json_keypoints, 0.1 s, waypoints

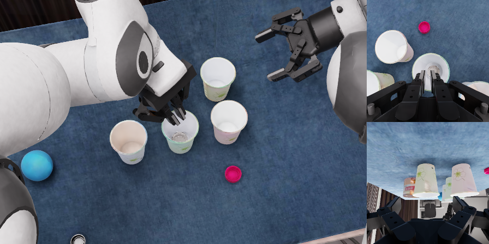R 558 -282 110, 1 87 -50, -100 1 0, 84. L 469 -81 114, -22 -29 -93, -54 83 -13, 10. Camera 22 -1 1038, 42 -9 -90, -21 -98 0
{"right": {"points": [557.5, -386.0, 170.0, 610.4, -282.5, 109.9, 505.9, -281.8, 109.9]}, "left": {"points": [496.0, -45.8, 225.6, 461.2, -68.0, 111.9, 477.5, -93.3, 115.9]}}

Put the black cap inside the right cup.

{"right": {"points": [557.6, -386.3, 169.4, 610.6, -282.4, 109.8, 505.7, -281.7, 110.1]}, "left": {"points": [490.4, -36.0, 232.0, 453.8, -58.1, 118.9, 470.1, -83.6, 122.7]}}
